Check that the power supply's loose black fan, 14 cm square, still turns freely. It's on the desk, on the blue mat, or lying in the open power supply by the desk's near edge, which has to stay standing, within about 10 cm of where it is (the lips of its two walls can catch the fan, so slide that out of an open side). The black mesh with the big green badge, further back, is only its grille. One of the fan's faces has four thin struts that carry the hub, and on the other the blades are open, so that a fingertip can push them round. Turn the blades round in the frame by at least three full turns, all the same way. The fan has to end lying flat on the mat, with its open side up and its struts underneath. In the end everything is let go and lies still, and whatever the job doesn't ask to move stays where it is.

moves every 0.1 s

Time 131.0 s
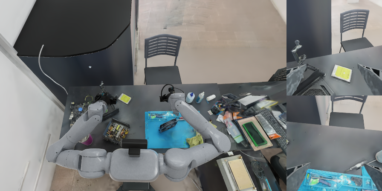C562 R554760388495582557599496514082e612734302 L454759390514558580599499483083e393753290

L503501500e501501501
L513505499499503499500e503503504
L528511497498507498500e506507508
L541515494497510497500e510510513
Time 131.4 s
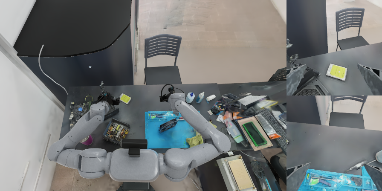C562 R554760388495582557599496514082e612734302 L461762389520559578597497477083e395755292

L554518490496513497500e513511518
L564519486496515497500e516511523
L573519481496518498500e519511526
L579518474496520499500e522510529
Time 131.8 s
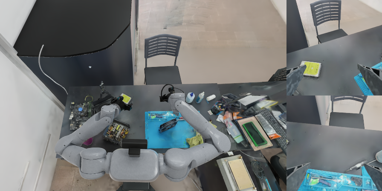C562 R554760388495582557599496514082e612734302 L487770382538563568590492457083e401759300

L582517467497522500500e524508531
L581516461498524501500e525505531
L576516455498524502500e525502530
L568516452499523504500e525500530
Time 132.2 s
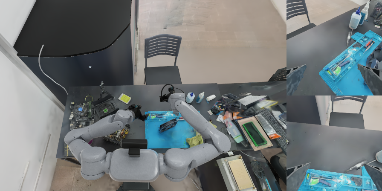C562 R554760388495582557599496514082e612734302 L517777365556566551572492431083e411761312

L560516450501523505500e524497528
L550516451501521505500e522495525
L538516455501518505500e520494522
L528514463502515505500e516494518
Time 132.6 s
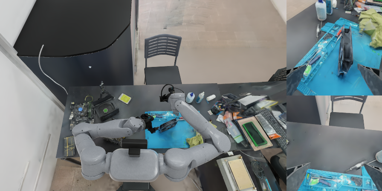C562 R554760388495582557599496514082e612734302 L535783346563569536551497414083e419759320

L519511472502512504500e513495513
L511506483501507503500e509497508
L505503493500503501500e504499504
L502501498
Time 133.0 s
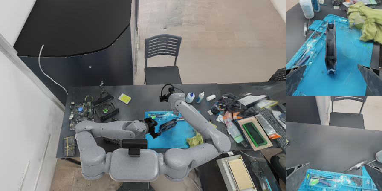C562 R554760388495582557599496514082e612734302 L539785340564571531544500410083e422758323

hold
hold
hold
L505508504500499501486
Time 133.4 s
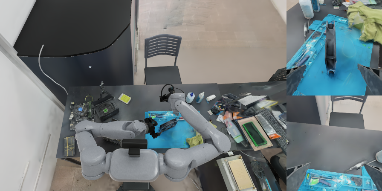C562 R554760388495582557599496514082e612734302 L539786341564571531544500410080e422758324

L510517508500499501486
L514520507500500500479e508491513
L513520505500500500486e507486515
L507512505501501501492
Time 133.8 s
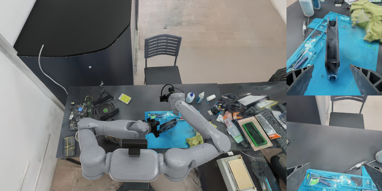C562 R554760388495582557599496514082e612734302 L544793344563571532545500411057e425756327

L506509503500501501495
L508508504
L507506502e506491509
L506505501e505489510
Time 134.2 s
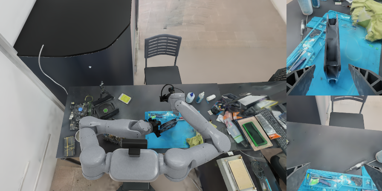C562 R554760388495582557599496514082e612734302 L546796345563571531545500410053e427754329

L505505503
L506506502
L504503501
L504503500500500500493
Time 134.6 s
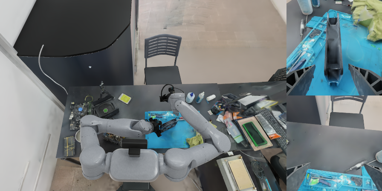C562 R554760388495582557599496514082e612734302 L548798346563571532544500410052e429753331

L504503500500500500493
L505504500e504495505
L505505501e504494506
L504504501
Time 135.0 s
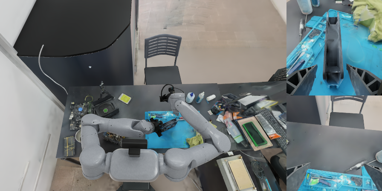C562 R554760388495582557599496514082e612734302 L549799347563571532545500411047e430752332

L502502500500500500460
L502500499500500500460
L501500499500500500467
L501500499500501500474
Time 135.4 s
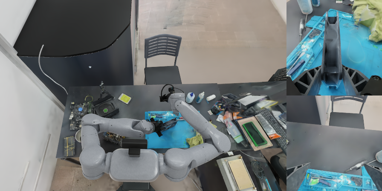C562 R554760388495582557599496514082e612734302 L549800347563571532545500411027e431752332

L501500499500501500474
L500500500500500500474
hold
hold
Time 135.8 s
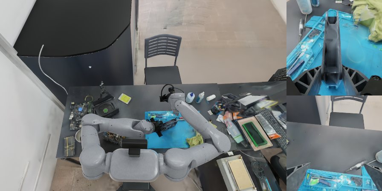C562 R554760388495582557599496514082e613734302 L549800347563571532545500410027e430751332

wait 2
R502504496498497500500 L499490499506505500490
R503508492496494500500 L498481498512510500490
R506511491495494500494 L497481499515511499490
R507512491495494500494e509485487 L495487499515511500490
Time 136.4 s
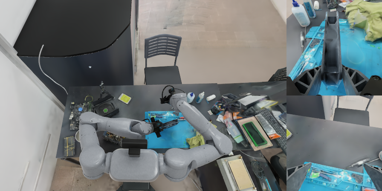C562 R554764385490585552597498522079e614732299 L549794346568565534533515407027e428747334

R507512491495494500492e509483487 L494493499514511500490
R510509492496494499495 L494495500515512500490
R508508492496494500494 L493499500515511500490
R507511491495493500500 L492500500514511500490
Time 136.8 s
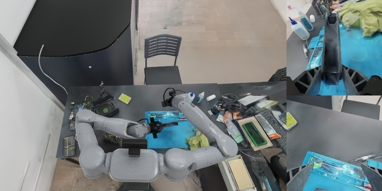C562 R554769381484588544594501533071e617725295 L547792345574557535517535408027e423741335

R511508493496494499494 L492501500514511500490
R512503495497494499500 L492501501514511500490
R510502495497494499494 L493502500514511501490
R509502495498494499500 L493502501515511501490
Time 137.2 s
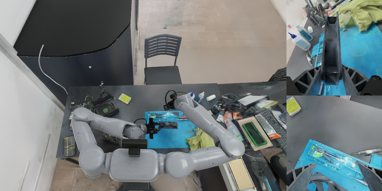C562 R557774377480591536591504542064e619713292 L545793345580550533502553415027e420735335

R508501496498494500495 L493502501514511500490
R507504495497494500500 L492502503514511500490
R507504495497493499494 L492502504514511500490
R505505494496493500500 L492502503514511500490
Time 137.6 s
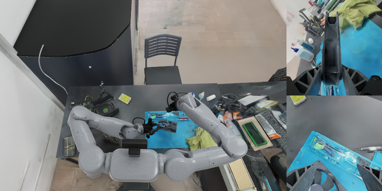C562 R559777373476593528586507551058e618707291 L543793345586542529490569428027e418730335

R506506494496494500494 L493502503515511500490
R506508493496494499500 L493501504515511500490
R505509492496493500494 L493501504514511500490
R505509492496493500500 L493501505514510500490
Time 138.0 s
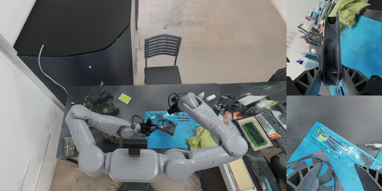C562 R561780370473594520580510559051e618704291 L540794346590536522480582447027e417726336

R506510491495493500495e496488504 L493501505515510500490
R505512490494493500500e495484507 L494500504515511500490
R507508493496493499494 L495500504514511501490
R506508493496493499495 L495500504514511500490
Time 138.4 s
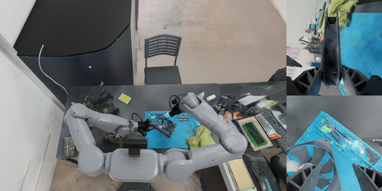C562 R562785366471595510574515566045e616700293 L538794347593532515473591469027e417723336

R505509493496494500494 L496499504513511500490
R504508494496495500500e491482509 L496500504511509500490
R503508494497496500500e490479510 L497498504509507500490
R504502498499497498500 L498500502505504500490
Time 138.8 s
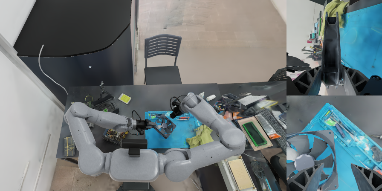C562 R563788363470595504569519570041e614695296 L537794348595531508471595485027e418720337

R503501499499498499500 L499499501504503500490
R502502498499498500500 L500499500505504500490
R503504497498498500500e492487507 L499498501506504499490
R502505496498497500500e490485509 L499498502506504499490
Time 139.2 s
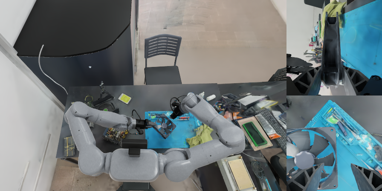C562 R564789362469595501567521572041e612692298 L536794348595529506471595494027e419720337

R504503498498497498500 L499499501505505500490
R503502499 L499499501504504500490
R502502499
hold
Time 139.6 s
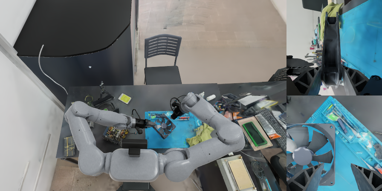C562 R565790362471596499566521573041e610690300 L536794349596529503471596499027e419719337

hold
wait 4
R498505499
R496510497
R495513495
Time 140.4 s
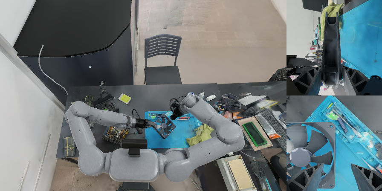C562 R564792361471596499566520573041e610691300 L536794349596529503471596499027e419719338

R495514495
R495514496500499501500e496499507
R495513496e495498508
R497513497
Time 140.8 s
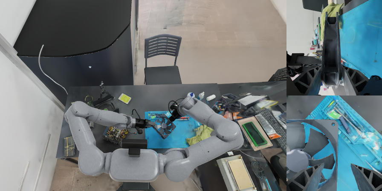C562 R562798360470595500565521573041e610691303 L536794349596529503471596499027e419719338

R497511498
R497509499
R498505500
R499504500
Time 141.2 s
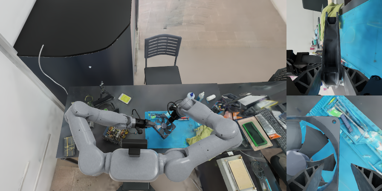C562 R561801359470595499565521573040e609692305 L536794349596529503471596499027e419719338

R498504501
R498505500
R498505500
R498505501
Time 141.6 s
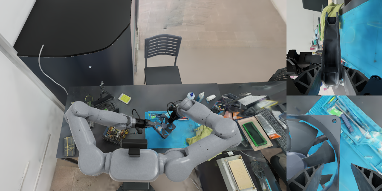C562 R561803359470595499565521573040e609693305 L536794349596529503471596499027e419719338

R499503501
R500501501500500500460
R500500501500500500460
R500500501500500500474
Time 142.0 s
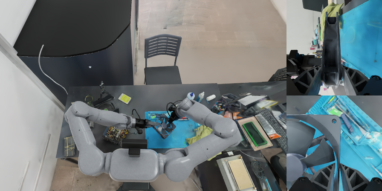C562 R561803359470595499565521573005e609693306 L536794349596529503471596499027e419719338

R500500501500500500494
hold
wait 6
L500500500500500500529
L500500500500500500529
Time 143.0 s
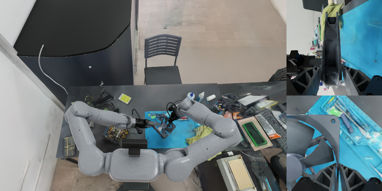C562 R560803359470595499565521573003e608693306 L536794349596529503471596499039e419719338

L500500500500500500525
L500501500500500500507
hold
hold
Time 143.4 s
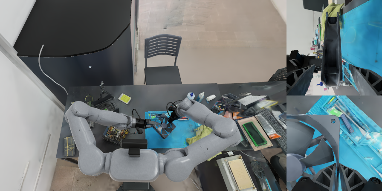C562 R560803359470595499565521573003e608693306 L536794349596529503471596499055e419719337

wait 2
R503501500 L494499500
R506502500 L489497499
R509503500 L485496499
R511503501 L485496499
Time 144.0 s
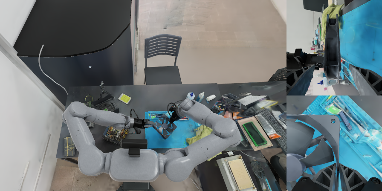C562 R563804359470595499564521574003e609693306 L532793348596529503471596500055e416717336

R512503501 L484495500499499500505
R512502502 L483495500499499500505
R505505500502494497498 L479490499500500501513
R499507498503486494498 L475485499500500501511
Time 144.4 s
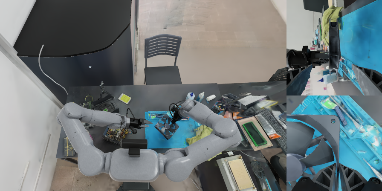C562 R566806359473596499561518578003e608693306 L525789348596529503471596499066e410713332

R493508495502484494498 L473477500500500500519
R493507496502485495498 L473474500500499500514
R495506496501488496498 L478477501501499500508
R495506496501489495498 L479476501
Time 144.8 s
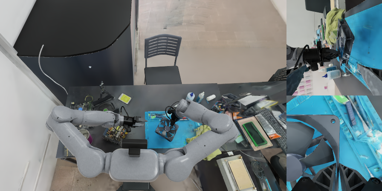C562 R564809358481598497546512588003e604691311 L516780348596529503471596499082e402706323

R494506496502487495498 L477473500
R494505497502488496498 L480475501
R495506497502488495498 L481475501
R495507497502487495498 L482476500
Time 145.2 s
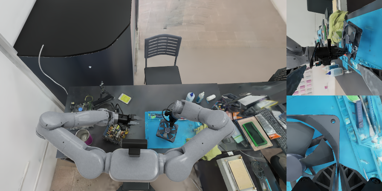C562 R563811357488599498530506595003e600690315 L508771347595530503470595499082e394702314

R494506496501489496498 L485478501
R495507496502487495498 L492488501
R494509496503484494498 L497496501
R493512495502486495498
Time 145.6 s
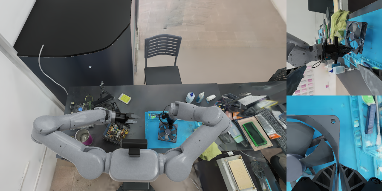C562 R561814357496600500512501599003e596689320 L505767348596529503471596500082e391701309

R494512496501489496498
R496510496500492497498
R497507497500494498498
R499506498500497499498
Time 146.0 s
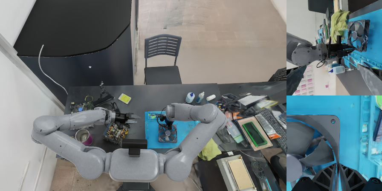C562 R560818355500600500501500600003e592690324 L505767348596529503471596500082e391701309

R499506499
R500506500
R500505501
R500505500
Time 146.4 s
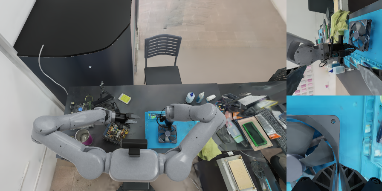C562 R560820355500600500501500600003e592691325 L505767348596529503471596500082e391701309

R500504500
R500502500
hold
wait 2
R500502501
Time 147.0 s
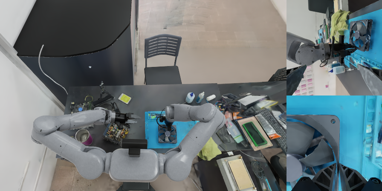C562 R559821355500600500501500600003e592692325 L505767348596529503471596500082e391701309

R500504501
R500506500
R500504500
R500504499
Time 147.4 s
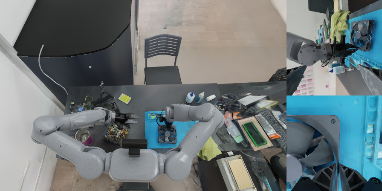C562 R560822355500600500501500600003e592693326 L505767348596529503471596500082e391701309

R500504500
R500505500
R500504500
R500504499
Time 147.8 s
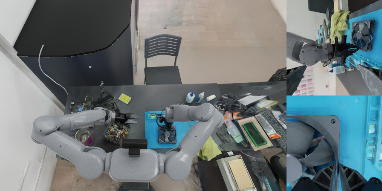C562 R560824355500600500501500600003e591694327 L505767348596529503471596500082e391701309

R500504500
R500505500
R500504500
R500500500
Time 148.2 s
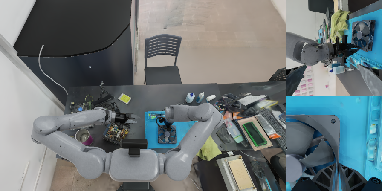C562 R559825355500600500501500600003e591695327 L505767348596529503471596500082e391701309

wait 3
R500500500500500500514
R500500500500500500514
R500500500500500500511
hold
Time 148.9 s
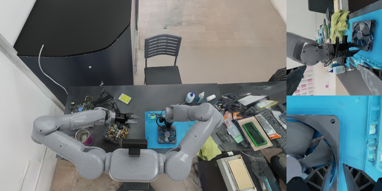C562 R559825356500600500501500600016e591694326 L505767348596529503471596500082e391701309

hold
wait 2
R500476499
R500451499
R499461505
